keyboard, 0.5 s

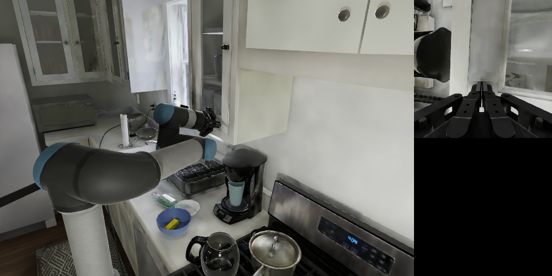R 42 338 1064, 70 34 63, 25 -94 23, 1. Camera 882, 0 35 94, 100 0 0

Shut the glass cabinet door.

> d5 w3 x1
